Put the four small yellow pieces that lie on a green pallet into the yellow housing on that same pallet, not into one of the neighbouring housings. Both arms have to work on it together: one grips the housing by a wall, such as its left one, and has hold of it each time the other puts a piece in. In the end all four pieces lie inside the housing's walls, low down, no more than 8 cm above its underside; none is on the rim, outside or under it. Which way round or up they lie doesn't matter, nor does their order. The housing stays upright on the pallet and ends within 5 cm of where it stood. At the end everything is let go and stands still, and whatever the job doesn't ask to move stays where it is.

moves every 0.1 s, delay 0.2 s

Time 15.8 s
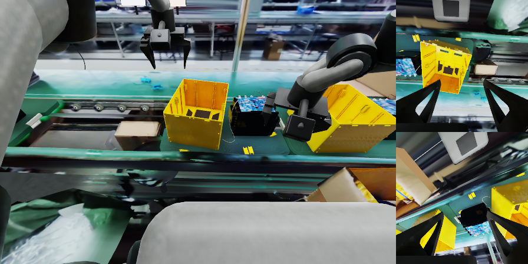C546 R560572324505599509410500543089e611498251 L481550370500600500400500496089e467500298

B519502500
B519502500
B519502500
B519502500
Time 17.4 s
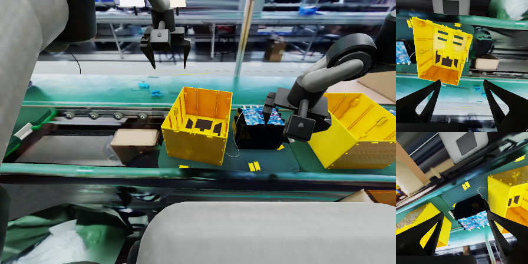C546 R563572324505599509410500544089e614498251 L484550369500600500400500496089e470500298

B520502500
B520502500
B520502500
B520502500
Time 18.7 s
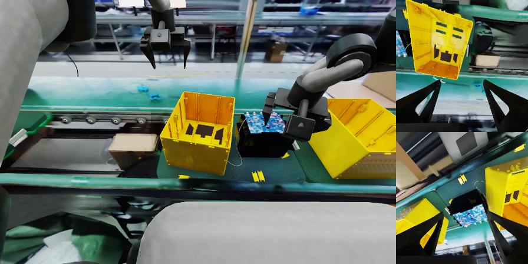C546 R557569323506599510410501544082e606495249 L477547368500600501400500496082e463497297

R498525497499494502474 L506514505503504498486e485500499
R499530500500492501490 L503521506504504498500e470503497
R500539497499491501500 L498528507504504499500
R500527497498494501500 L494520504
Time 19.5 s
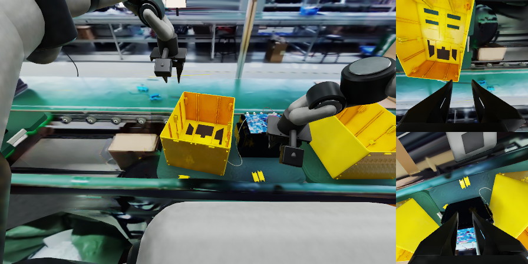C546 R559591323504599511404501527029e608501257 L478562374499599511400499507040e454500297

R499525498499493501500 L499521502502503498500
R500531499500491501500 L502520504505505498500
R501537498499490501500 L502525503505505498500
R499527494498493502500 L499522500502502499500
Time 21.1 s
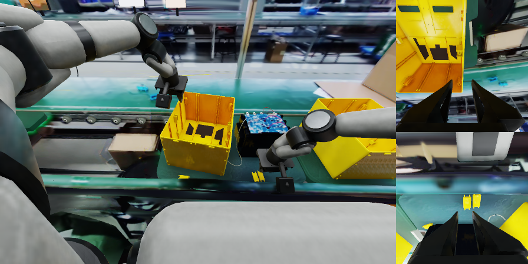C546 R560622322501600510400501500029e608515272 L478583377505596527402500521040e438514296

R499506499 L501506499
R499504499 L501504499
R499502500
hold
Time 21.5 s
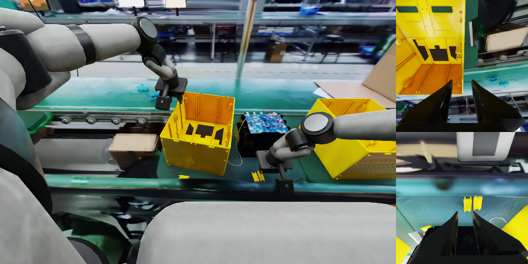C546 R561624321501599510400501499029e608515273 L478585377506596527403500522040e438514296

hold
hold
hold
hold
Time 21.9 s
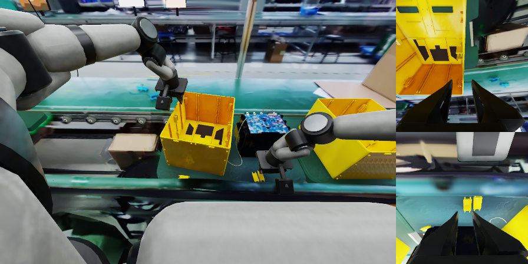C546 R561624321500600510400500499029e607516273 L478585377506596527403500522040e438514296

hold
R500502500 L500503500
R500503500 L500504501
R500504500 L500506501
R500503500 L500506501
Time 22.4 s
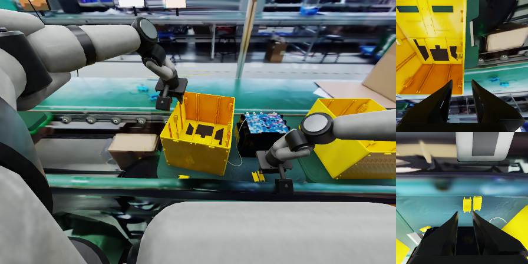C546 R560624322500600510400500499029e607516273 L478585377507596527403500522040e437515296

R500503500 L500506501
R499503500 L500506501
R499504500 L501506501
R499504500 L501506501501500500500
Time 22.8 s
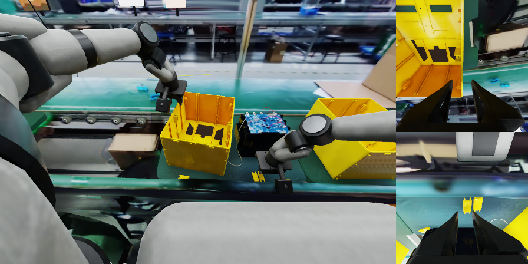C546 R560625322500600510400500499029e607516273 L477587377507596527403500522040e437516296

R500504500 L501506501
R500503500 L501506500
R500503499 L499507499
R500504500 L499507499
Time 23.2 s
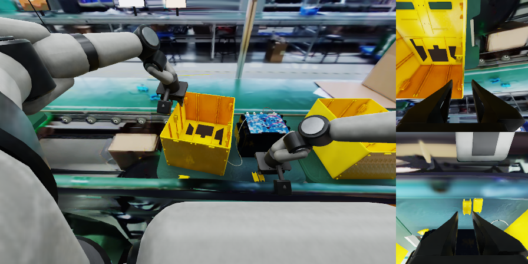C546 R560627322500600510400500499029e607517274 L478589378507596528403500523040e437517296

R500504500 L500507500
R500503500 L500508500
L500508499
R500502500 L500507499
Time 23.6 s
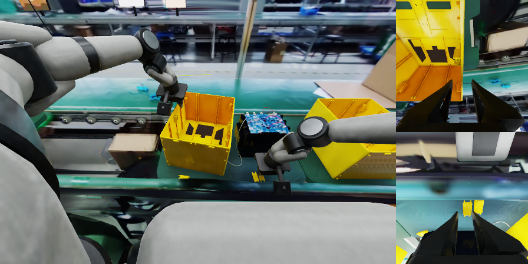C546 R560628322500600510400500499029e607518275 L478590378507596529403500522040e437518297

R500502500 L500507499
R500503500 L500508499
R500503500 L501508499
R500503499 L502507499
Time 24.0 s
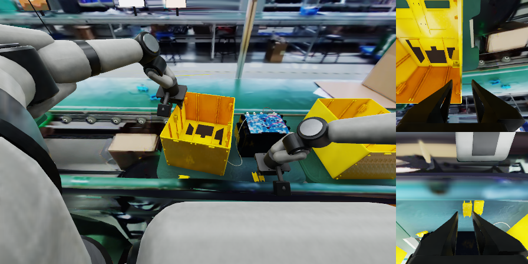C546 R560628322500600510400500499029e607518275 L477592378507596529402500522040e437519297

R500503499 L502505499
R500503500 L501504499
R500504500 L500503499
R500504500 L500503499
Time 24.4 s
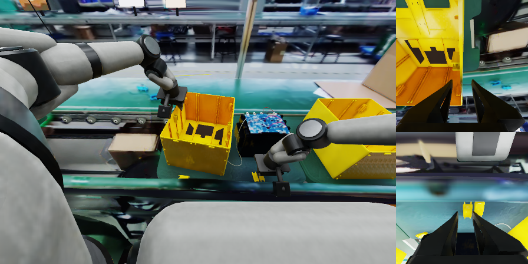C546 R560629322500600510400500499029e607518275 L477594378507596529402500522040e437520297

R500504500 L501503499
R499504500 L500503499
R500500500 L500500500
L500500500
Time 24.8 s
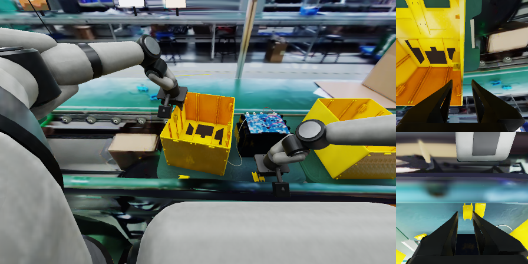C546 R560630322500600510400500499029e607519275 L478594378507596529403500522040e437520297

R500499500
R500499499
hold
hold
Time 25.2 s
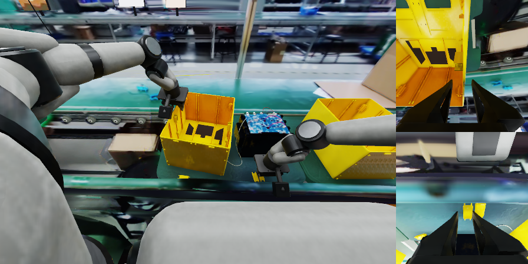C546 R560630322500600510400500499029e607519275 L478594378507596528403500522040e437520297

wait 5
R500500499500500500482 L500501500500500500461
R500501499500500500482 L500500500500500500461
R499500499500500500490 L500501500500500500476
R499500500500500500494
R499500500500500500494
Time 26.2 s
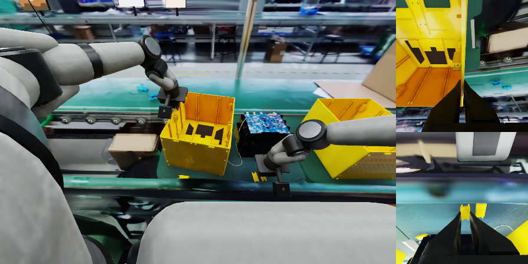C546 R561630321500600510400500500017e607519275 L478594378507596529402500522004e437520297

R499500500500500500494
R500500500500500500504
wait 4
R498489502
R495478504
R489464510
R484455518
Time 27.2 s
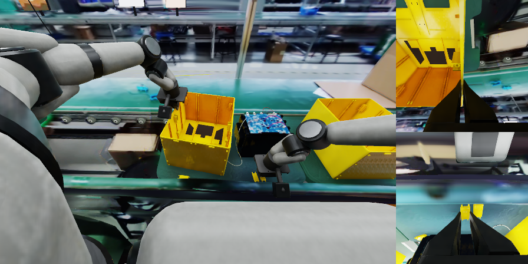C546 R559628320499600509400499500017e607518275 L478594378507596529402500522003e437520297

R479451520
R478451519
R477452519
R476453521
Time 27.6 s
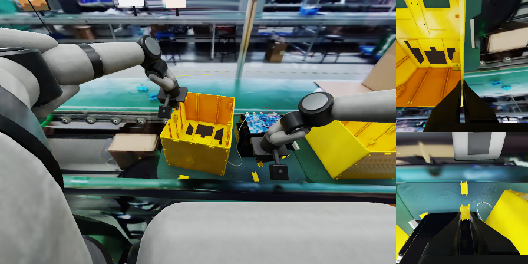C546 R553610327499600509400499501017e605511274 L478594378507596529402500522003e437520297

R476456525
R477458527
R477468526
R477478524501500499500
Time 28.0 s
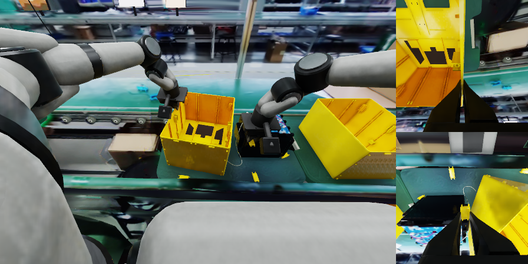C546 R542592335499600509400499500017e600506278 L478594378507596529402500522003e437520297

R478484523
R487491513
R485497515
R481502521500500499500
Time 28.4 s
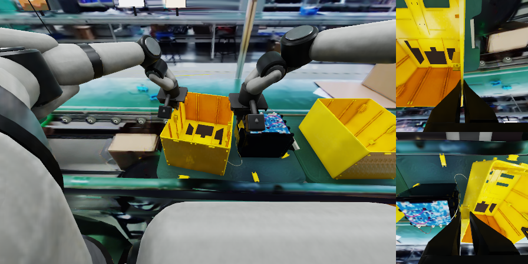C546 R533582345499599510400499501017e594505285 L478594378507596529402500522003e437520297

R472501526
R481502513
R485510513
R485516520
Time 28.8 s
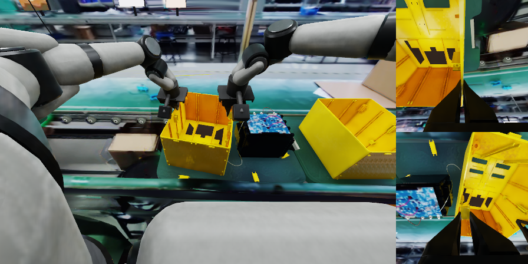C546 R525581353500599512400500500017e587507292 L478594378507596529403500522003e437520297

R480521524
R486514512
R490517512501499499500
R491523518
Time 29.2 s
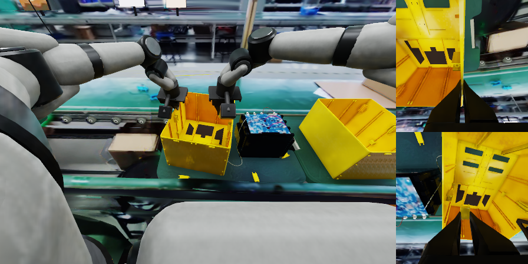C546 R519587360499599511400499501017e581513299 L478594378507596529403500522003e437520297

R486529521
R488521510
R490521508
R492527513
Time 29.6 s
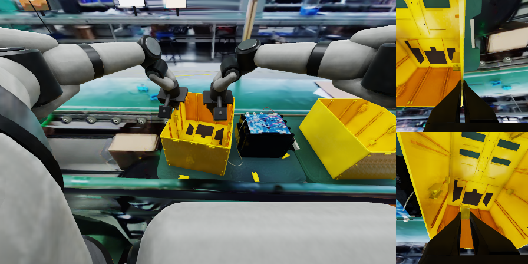C546 R516595367502599512400502501017e575520304 L478594378507596529403500522003e437520297

R491532517
R492524506
R494525504
R498529508
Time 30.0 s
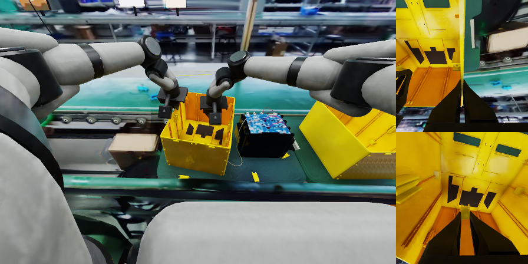C546 R513605372502599512400501501017e569527307 L478594378507596529403500522003e437520297

R499533508
R499526500
R499520499
R500517502
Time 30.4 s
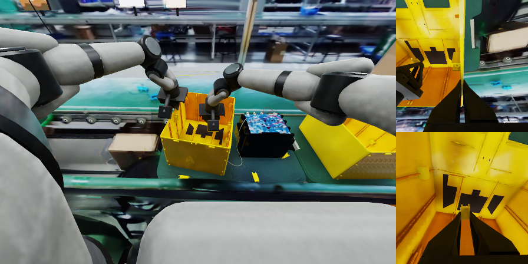C546 R513616375502599512400501501017e564533309 L478594378507596529403500522003e437520297

R502517502
R502518498
R501514498
R501510500
